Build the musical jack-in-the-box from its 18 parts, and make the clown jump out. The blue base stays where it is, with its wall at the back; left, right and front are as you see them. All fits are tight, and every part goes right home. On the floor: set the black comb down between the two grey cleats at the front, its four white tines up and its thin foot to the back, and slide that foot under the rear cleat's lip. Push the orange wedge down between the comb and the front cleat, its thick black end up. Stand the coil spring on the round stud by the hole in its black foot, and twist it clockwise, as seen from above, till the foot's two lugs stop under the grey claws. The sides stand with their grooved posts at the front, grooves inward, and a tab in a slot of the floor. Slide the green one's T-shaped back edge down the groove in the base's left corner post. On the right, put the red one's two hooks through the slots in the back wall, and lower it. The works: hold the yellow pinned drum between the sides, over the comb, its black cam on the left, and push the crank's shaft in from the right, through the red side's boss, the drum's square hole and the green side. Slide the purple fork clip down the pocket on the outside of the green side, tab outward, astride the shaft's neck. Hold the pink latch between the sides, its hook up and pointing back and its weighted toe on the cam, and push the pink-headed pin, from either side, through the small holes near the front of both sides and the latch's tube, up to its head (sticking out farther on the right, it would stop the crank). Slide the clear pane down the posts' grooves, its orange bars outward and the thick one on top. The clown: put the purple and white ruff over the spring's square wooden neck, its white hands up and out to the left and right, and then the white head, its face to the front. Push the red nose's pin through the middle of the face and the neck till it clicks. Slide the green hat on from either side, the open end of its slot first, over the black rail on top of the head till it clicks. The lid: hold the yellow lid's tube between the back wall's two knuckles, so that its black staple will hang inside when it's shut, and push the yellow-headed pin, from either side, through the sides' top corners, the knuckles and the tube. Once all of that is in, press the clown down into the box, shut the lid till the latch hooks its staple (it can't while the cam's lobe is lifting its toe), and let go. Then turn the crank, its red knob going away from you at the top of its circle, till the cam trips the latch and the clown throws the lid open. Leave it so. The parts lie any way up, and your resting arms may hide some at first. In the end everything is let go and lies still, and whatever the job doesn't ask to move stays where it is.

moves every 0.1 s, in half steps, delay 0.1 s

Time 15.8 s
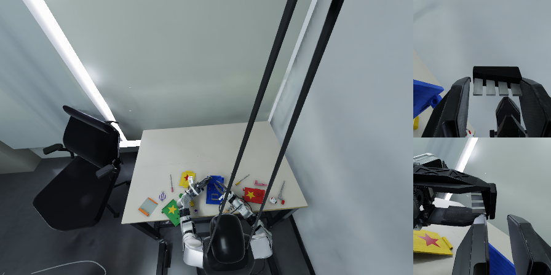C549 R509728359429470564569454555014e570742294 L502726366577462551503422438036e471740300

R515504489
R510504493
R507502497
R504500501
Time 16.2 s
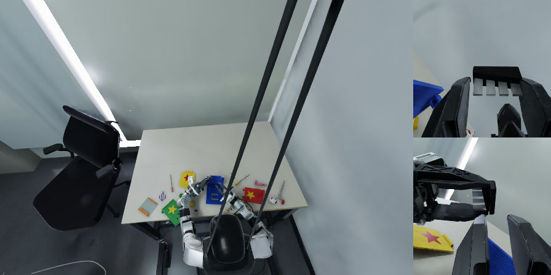C549 R511728357429470564569454555014e571742293 L502726366577462551503422438036e471740300

R504502501
R504502501
R504504501
hold
hold
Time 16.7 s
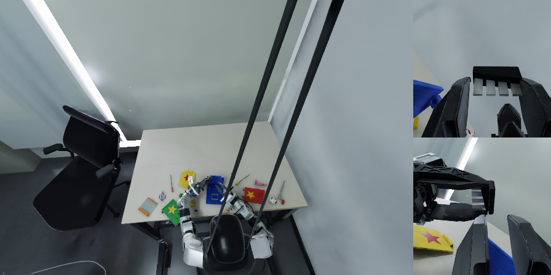C549 R511728357429470564570454555014e572742292 L502726366577462551503422438036e471740300

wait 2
R515514493495504496500 L510498503507498510490
R528526486490506490500 L521494505515498521490
R544544470481510486500 L532492506527500537490
R549550459476510482500 L538492505535500547490
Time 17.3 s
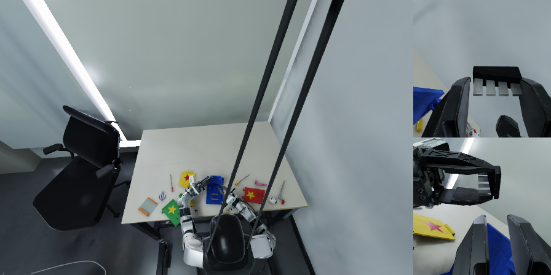C549 R515732355430476567569454556014e575742288 L504725367579464550508426433036e471739301

R549554446471510482500 L536494504541500552490
R542552439470508480500 L536496501544500552490
R536550430467506481500 L531496498546502549490
R530546425465502480500 L531498495546504549490
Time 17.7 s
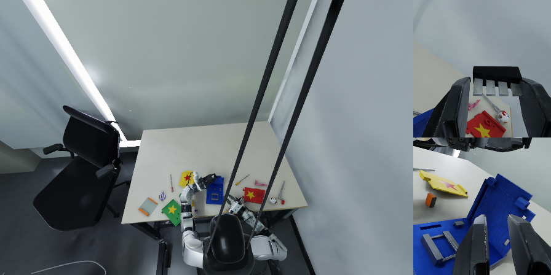C549 R524744345432499573566457561014e583738276 L511723367588477541525449418035e471736304

R521536434470502483500 L529500491548506547490
R514526446477500488500 L528504488549508548490
R507514470487500493500 L525508486549510548490
R504506488495500496500 L523510485549512545490
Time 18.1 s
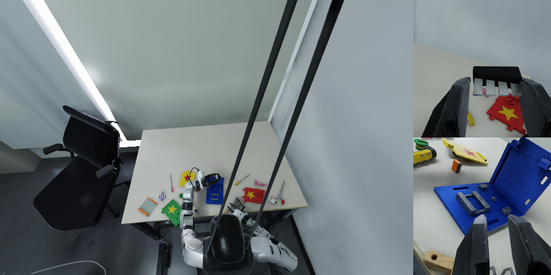C549 R528750334433518572563461568014e589732268 L516723365595492532530483406035e470733306

L523514482547516544490
R502502497 L523520482547516544490
R502504497 L517528483546518546490
R502504497 L516532482545520547490
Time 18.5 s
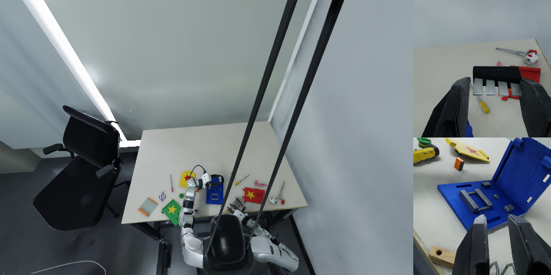C549 R528750333433519572562461568014e589731267 L521725362597510521519517403035e470731308

L511536481543520546490
L509540481541522545490
L506544482540524547490
L503544482539526545490
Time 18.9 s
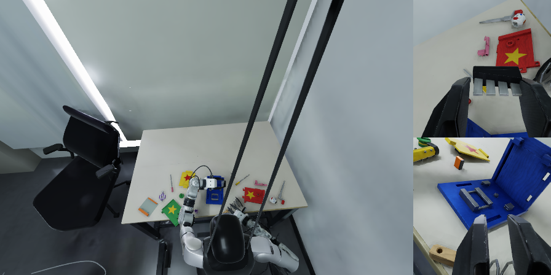C549 R528751333433519572562462568014e589731267 L524731357594532511495544410035e469728309

L497550483536526546490
L495552484536528546490
L489552487535528547490
L487554488533530546490e495474511
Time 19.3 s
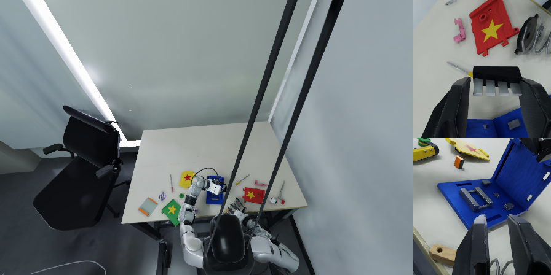C549 R528751333433520572563462568014e589731267 L524739353583555503465557426035e470725311

L481554489530530547490e495472511
L478556489529532546490
L479554492526532546490
L474552496528532547490
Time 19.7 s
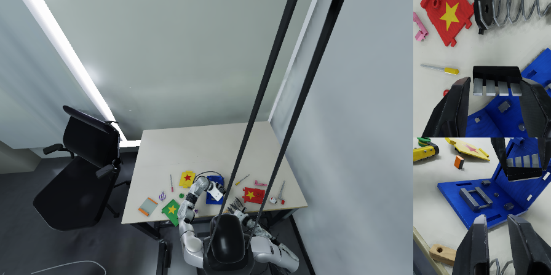C549 R528751333433520572563462568014e589731267 L522748350564577500435555448035e470721313

L471548496525534548490
L468548499525534548490
L466542503522534548490
L464538506522532548490e515472511
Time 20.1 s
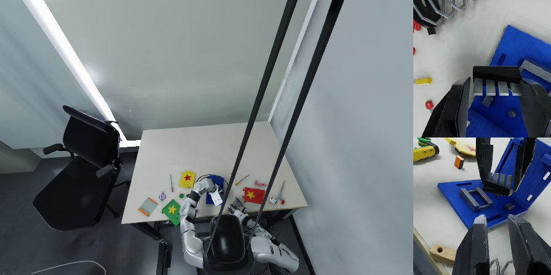C549 R528751333433520572562462568014e589731267 L517756349540592501412539473035e473718315

L463532510522532548490e516468512
L462530512522532548490
L467526511517526542490
L473518513514520535490
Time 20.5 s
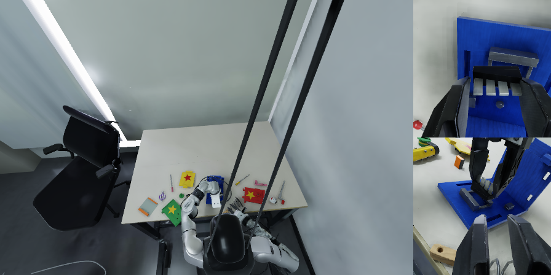C549 R528751333433520572562462568014e589731267 L512762350512599509401513498035e476714317

L482508511509510519490
L487502511504502508490
L495500506
L495498506501494498490
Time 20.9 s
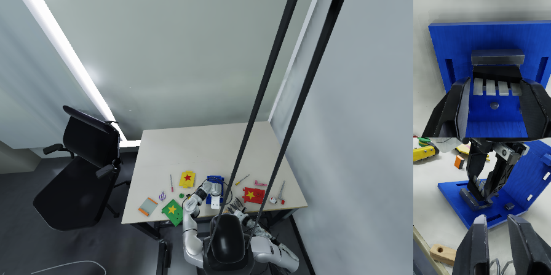C549 R528751333433520572562462568014e589731267 L509763350501599512400500508036e478713317

L498498506
L498498506
L496498505
hold
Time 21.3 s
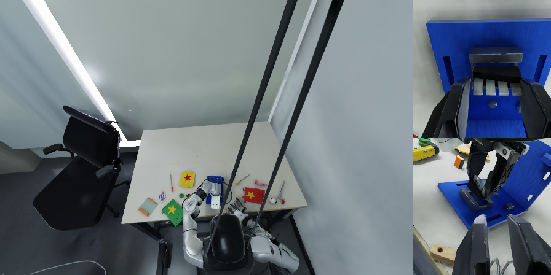C549 R528751333433520572562462568014e589731267 L509763351501599513400500507036e478713317

hold
hold
hold
L499504502
L500508503
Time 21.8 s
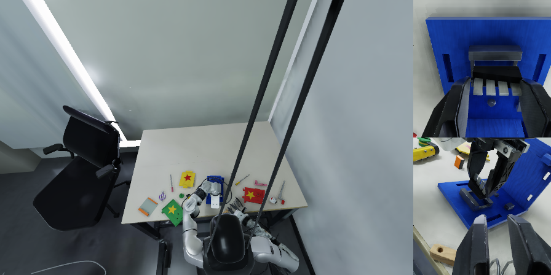C549 R528751333433520572562462568014e589731267 L509763351502599513400501506036e478713317

L500512503
L502512501
L500512500
L500512500499500502490
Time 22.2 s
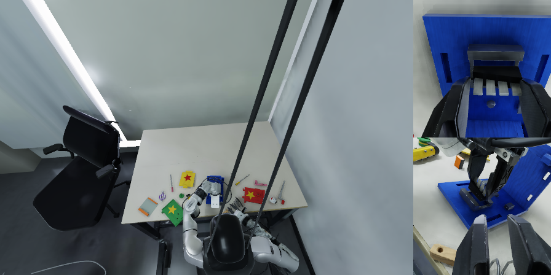C549 R528751333433520572562462568014e589731267 L509764352502599513400502505036e479713317

L501510498
L501506498
L501504498
L501504498
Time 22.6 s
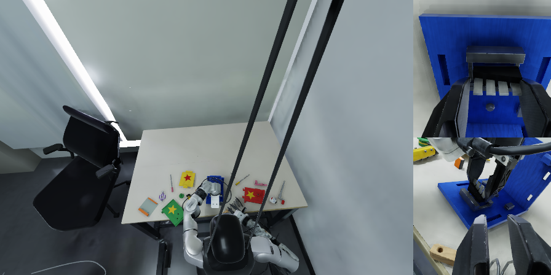C549 R528751333433520572562462568014e589731267 L509766352502599513400502504036e479713317

L502502497
hold
hold
hold
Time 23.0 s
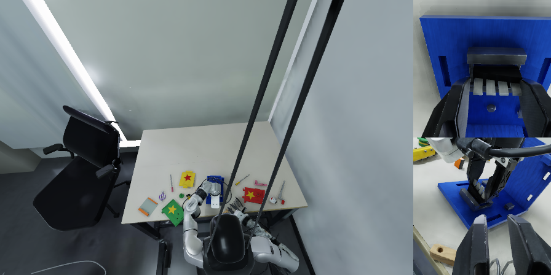C549 R528751333433520572562462568014e589731267 L509766352502599513400502504036e479714317

hold
L501504498
L500506500
L500508500
L499508502
L498508503499500502490
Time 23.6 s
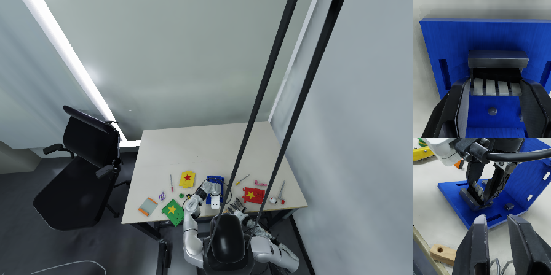C549 R528751333433520572562462568014e589731267 L509767352502599513400502505036e480714317

L498508503
L496506502
hold
hold
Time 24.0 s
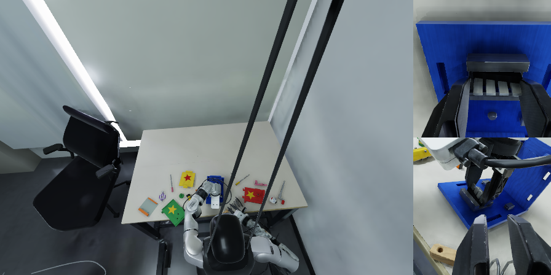C549 R528751333433520572562462568014e589731267 L509768352502599512400501505036e481714317

hold
L499502504
L500502507
L499502509
L499502509
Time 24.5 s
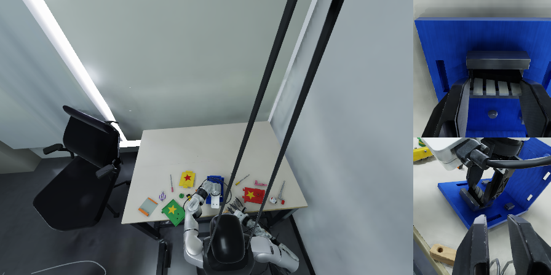C549 R528751333433520572562462568014e589731267 L509768352502599512400501505036e482713317

L499502509
L499502509
L498502506
hold
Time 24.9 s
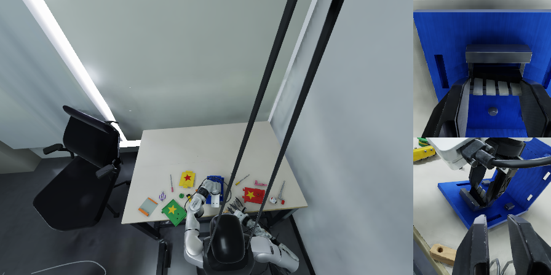C549 R528751333433520572562462568014e589731267 L509768354502599512400501506036e484712318

hold
hold
hold
L500502500500500500514
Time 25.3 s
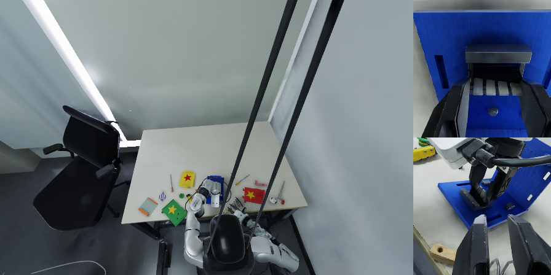C549 R528751333433520572562462568014e589731267 L509768354502599511400501506036e485712318

L500502500500500500509
L500492497499500502505
L498484496
L501472496
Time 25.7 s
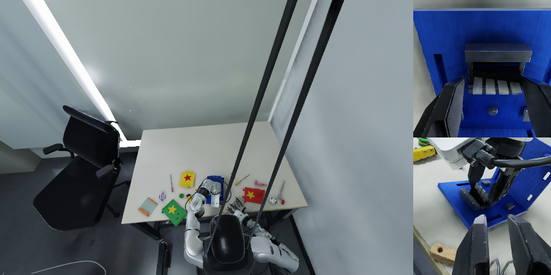C549 R528751333433520572562462568014e589731267 L509768354502599512400501506044e484712318

L501462496
L502458497
L505458496
L504472498
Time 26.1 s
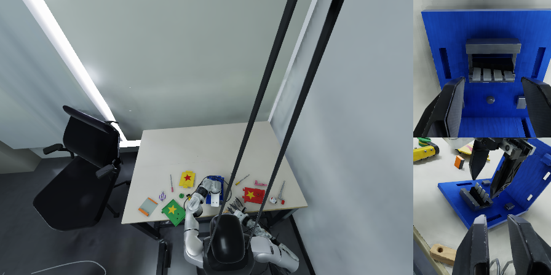C549 R528751333433520572562462568014e589731267 L509762353501599511400500506044e482711318

L503486500
L502492501
L502494501
L502494501
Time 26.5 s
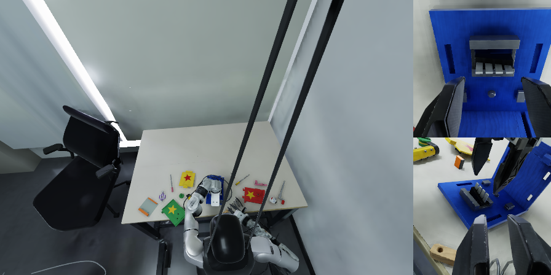C549 R528751333433520572562462568014e589731267 L509760352501599511400500507044e481710318

L500494503
L500496503
hold
hold
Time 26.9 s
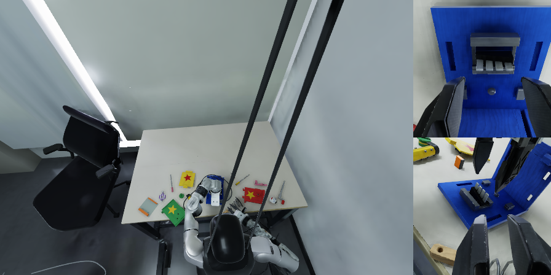C549 R528751333433520572562462568014e589731267 L509760353502599511400501506044e481710318

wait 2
L507498493493496490492
L514498488485492479492
L527494480477488464500
L532492476472482453500
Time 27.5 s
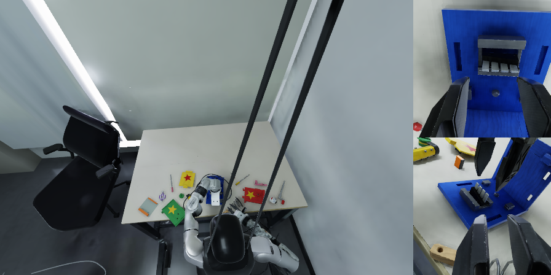C549 R528751333433520572562462568014e589731267 L511759352509599506400509503037e481710318

L544484477471480444500
L549476484474478441500
L554466490476478441500
L555460496479478440500
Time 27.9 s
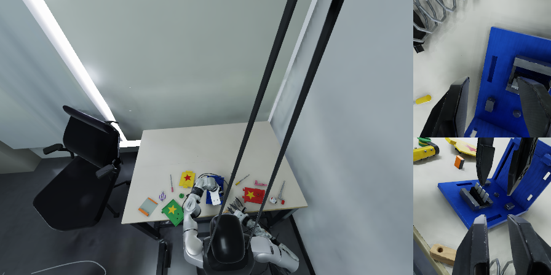C549 R528751333433520572562462568014e589731267 L518756348539592494409538487037e479713317

L555454503479476440500
L553450509479474440500
L551446512481472441500
L549442514482474440500
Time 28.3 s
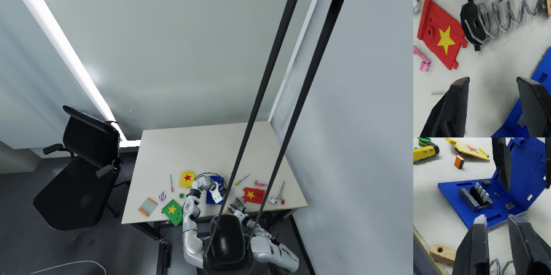C549 R528751333433520572562462568014e589731267 L527749349569572492430564468037e477716316

L544436517482474440500
L538432523481472441500
L531432525480470443500
L526430529480470443500
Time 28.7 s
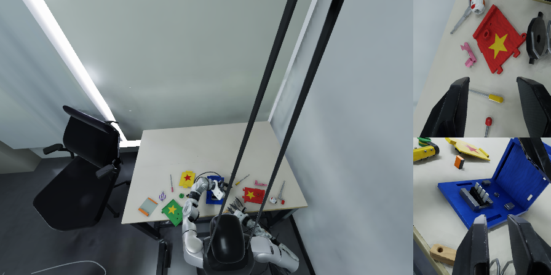C549 R528751333433520572562462568014e589731267 L534739352590543500463578450037e476721315

L514434532478468445500
L507436535477468446500
L500438534477468446500
L492442539476466448500
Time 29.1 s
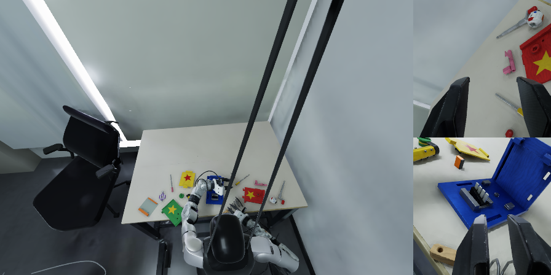C549 R528751333433520572562462568014e589731267 L536729359598514516500576435037e474726312

L485450538475466450500
L477454538472464453500
L470462538471464454500
L465470534470464456500
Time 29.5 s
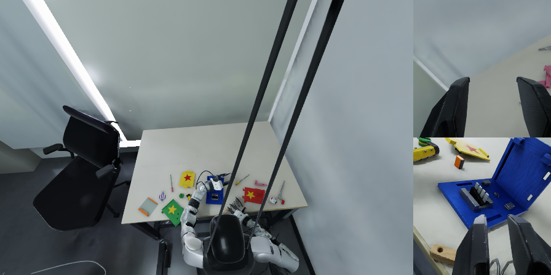C549 R528751333433520572562462568014e589731267 L533722366592491538536560428037e472731308

L455482534469462458500
L450488531468462459500
L444500526467460464500
L439510523465458467500
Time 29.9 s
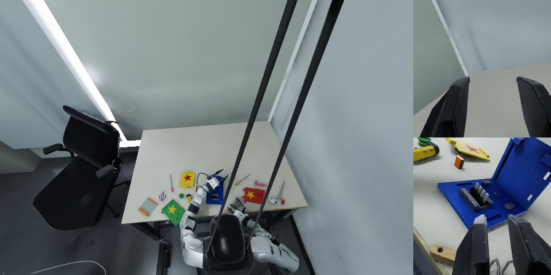C549 R528751333433520572562462568014e589731267 L525721373576480562565532431037e471736303

L433522513462458470500
L433530508462458475500
L431540497461458479500
L429548488459458482500
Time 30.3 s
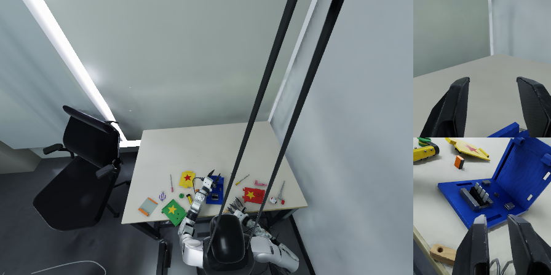C549 R528751333433520572562462568014e589731267 L512726376552487584585504448037e469741296

L428556477458458487500
L428562470457458488500
L429568458455460494500
L431572452454460499500e486512458
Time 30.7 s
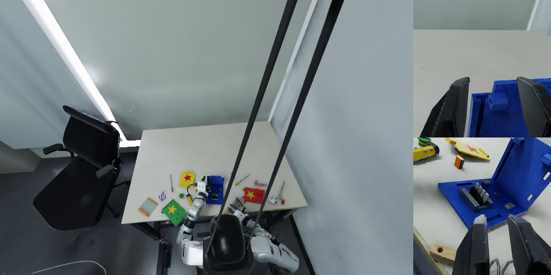C549 R528751333433520572562462568014e589731267 L498738373526509596596486475037e467745289

L438572443452462505500e489510465
L443574436450464508500
L449572434448468514500
L457570434445472517500
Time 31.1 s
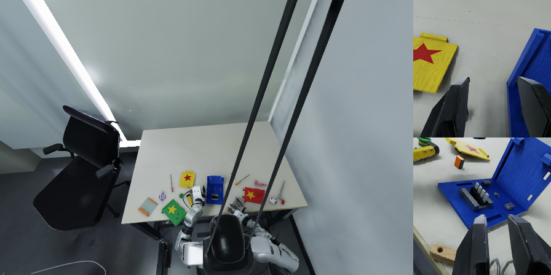C549 R528751333433520572562462568014e589731267 L486751363501538593599485504037e466747283

L473552448454480519500
L488538459461488519500
L498520476479496512500
L501514486488500506500
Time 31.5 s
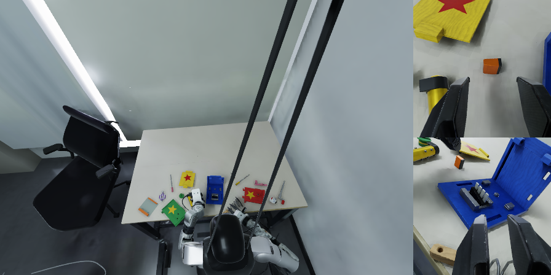C549 R528751333433520572562462568014e589731267 L481759356487559579598497518037e469748284

L501508491
L503506492
L505504494
L504504495
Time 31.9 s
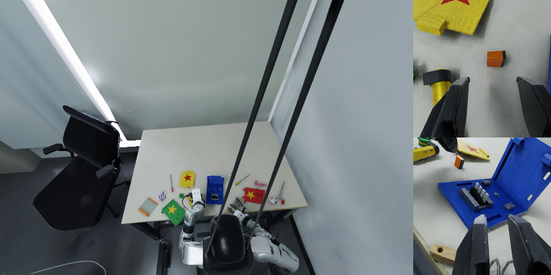C549 R528751333433520572562462568014e589731267 L480760355486562577598499519037e469748285

L505502496
L504502498
hold
hold
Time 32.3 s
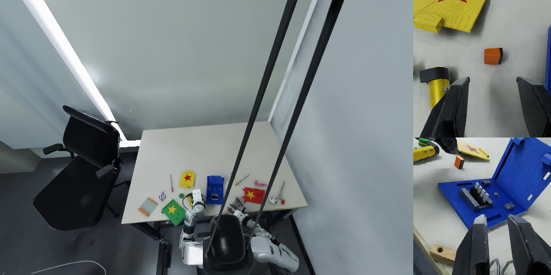C549 R528751333433520572562462568014e589731267 L481760354486562577598499518037e470748285

hold
hold
L498512513500498500495
L496526526499496502495
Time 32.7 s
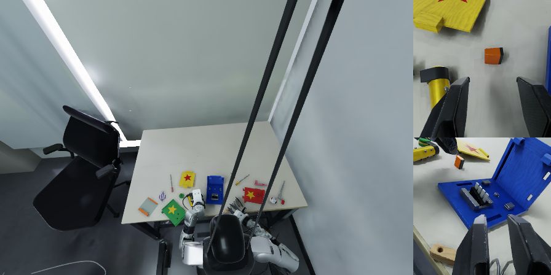C549 R528751333433520572562462568014e589731267 L481760354486562577598500518036e470748285

L493538537
L491538540499494502500
L490530535
L490522530
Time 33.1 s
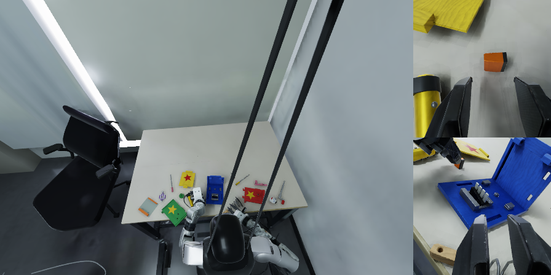C549 R528751333433520572562462568014e589731267 L480766360484563576598501520033e470747287

L494514522
L493510520
L493504513
L494500508
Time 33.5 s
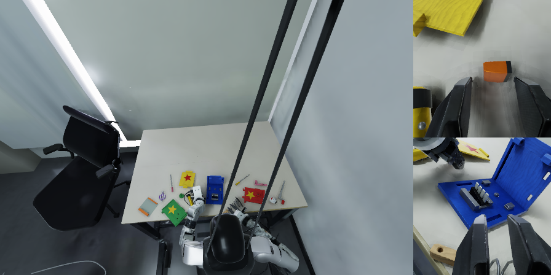C549 R528751333433520572562462568014e589731267 L480770363483563576598501521033e470747288

L494496505
L495494504
L496496505502500501475
L496494505502500501475
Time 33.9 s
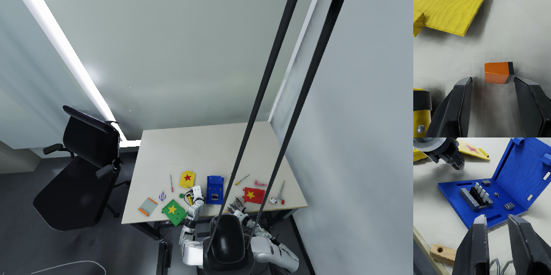C549 R528751333433520572562462568014e589731267 L480770363483563576598501521027e470746289

L498496503502500501487
L497498500502498501489
L499498502500498500489
L499500502500500500489
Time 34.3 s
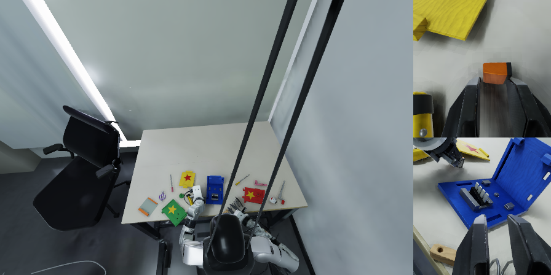C549 R528751333433520572562462568014e589731267 L479770364483563576598501521019e470746289

L500492500
L501486498
L500472500
L500462500
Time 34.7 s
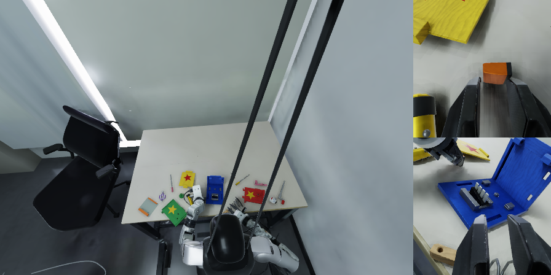C549 R528751333433520572562462568014e589731267 L479768364483563576598502521019e470746289

L503456500
L504452498
L504468498
L502486497
